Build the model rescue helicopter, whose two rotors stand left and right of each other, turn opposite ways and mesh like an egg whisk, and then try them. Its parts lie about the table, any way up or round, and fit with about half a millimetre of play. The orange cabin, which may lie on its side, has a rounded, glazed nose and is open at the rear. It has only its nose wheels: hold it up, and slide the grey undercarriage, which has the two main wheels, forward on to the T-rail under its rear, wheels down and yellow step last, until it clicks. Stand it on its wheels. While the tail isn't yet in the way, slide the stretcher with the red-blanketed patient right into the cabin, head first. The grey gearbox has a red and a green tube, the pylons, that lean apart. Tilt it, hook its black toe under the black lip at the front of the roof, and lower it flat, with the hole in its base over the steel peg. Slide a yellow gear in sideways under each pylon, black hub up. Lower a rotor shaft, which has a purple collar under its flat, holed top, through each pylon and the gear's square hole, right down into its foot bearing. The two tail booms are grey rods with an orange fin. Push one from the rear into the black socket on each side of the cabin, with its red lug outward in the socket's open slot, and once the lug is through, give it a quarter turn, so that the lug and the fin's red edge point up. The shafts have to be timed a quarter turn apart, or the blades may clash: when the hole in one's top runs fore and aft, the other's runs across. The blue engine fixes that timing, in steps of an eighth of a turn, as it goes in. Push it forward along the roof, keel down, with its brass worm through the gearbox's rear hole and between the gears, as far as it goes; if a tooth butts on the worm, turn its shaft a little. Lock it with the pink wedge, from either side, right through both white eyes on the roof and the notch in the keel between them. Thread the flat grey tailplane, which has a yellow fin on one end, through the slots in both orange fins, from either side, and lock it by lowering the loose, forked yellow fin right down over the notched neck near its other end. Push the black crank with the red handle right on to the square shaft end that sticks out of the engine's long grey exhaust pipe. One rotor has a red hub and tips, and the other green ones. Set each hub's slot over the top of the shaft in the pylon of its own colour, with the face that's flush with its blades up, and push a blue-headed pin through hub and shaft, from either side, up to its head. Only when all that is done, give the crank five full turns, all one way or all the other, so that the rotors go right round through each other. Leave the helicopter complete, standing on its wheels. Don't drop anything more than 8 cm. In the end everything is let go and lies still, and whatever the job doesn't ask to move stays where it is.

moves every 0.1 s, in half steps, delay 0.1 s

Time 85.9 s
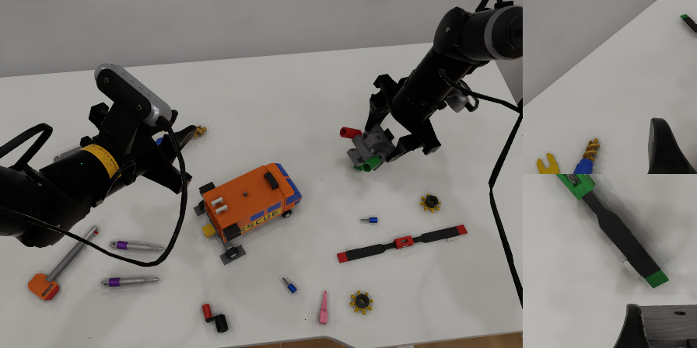C559 R546664360471596496539508408058 L476617342543544579581519445030

R423476482493504527490 L493438531503468486505
R421472484493506529490 L497442528500470484509
R419468484493506531490 L501444524496470479509
R429472487495504530490 L504454519496474481505
R425466486495504530490 L510458515492474477510
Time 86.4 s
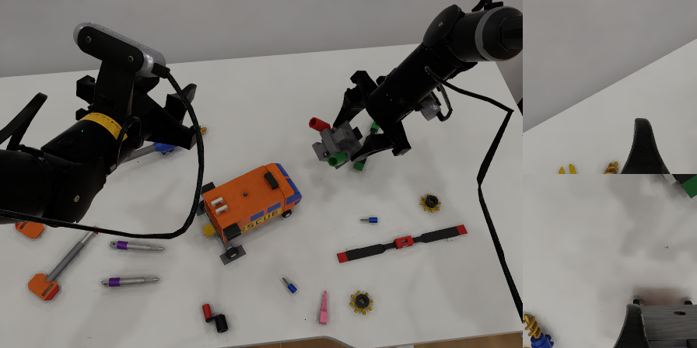C559 R531658357451587494532511406058 L475604348530538587593510464043

R421462490494506534490 L515462512491474473509
R431464491495506530490 L515470510490478477505
R430458493497506532490 L523474506487480474510
R426454494496506534490 L532478505485480470509
R438460496497504528490 L532484501487486474500
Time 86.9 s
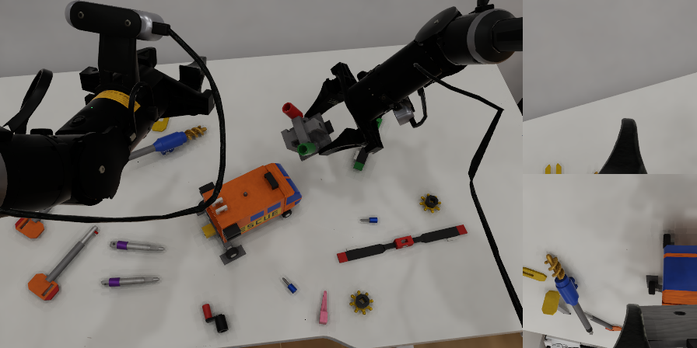C559 R518650357434575495524515404058 L477599350522539589598493479060

R458474496498502518490 L542492498483486470510
R479488494499500508490 L553498497477486465510
R488494495 L571508493472486461508
R490498495 L579524490468486460500
R492498495 L584548489466490464500
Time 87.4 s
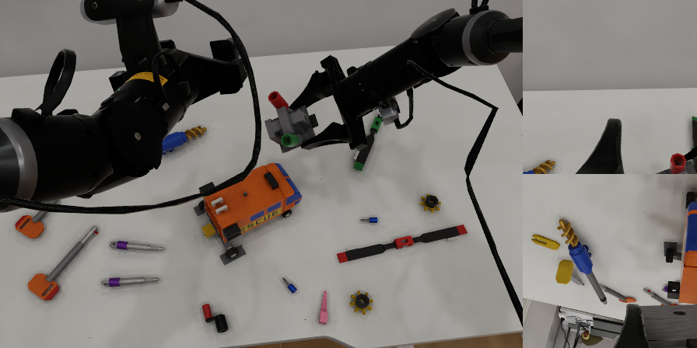C559 R513647357429570496522517404058 L487598350521546586594466495073

R492498497 L584560489467492468500
R492498497 L573558490472494475500
R494498497 L565566491474494481500
R496500498 L559574492475494485500
L555580492477494488500
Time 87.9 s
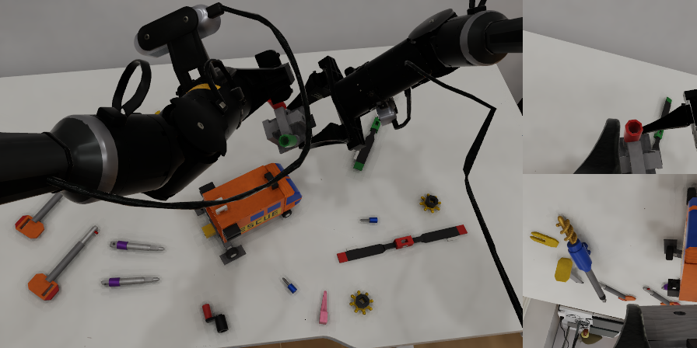C559 R512646356428570495522517404058 L498610349522557579589454508073

L545564491481496490500
L533556493487498493500
L526550497490498495500
L523548496490500497500
L520542498492500499500
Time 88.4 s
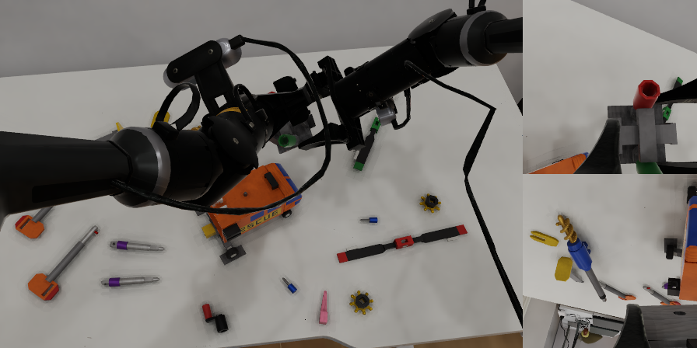C559 R512646356428570495522517404058 L501621348521562576587453515073

L520534498
L520528498
L516526498
L516522500498502500500
L514520501
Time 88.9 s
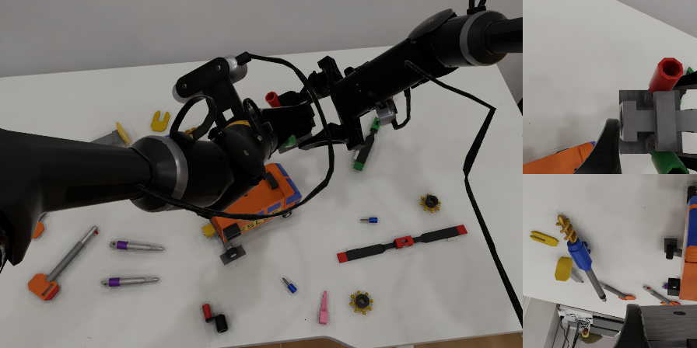C559 R512646356428570495522517404058 L502626347521564574587453516073

L514522501496502502500
L514516501
L514512499
L512510499
L512508497
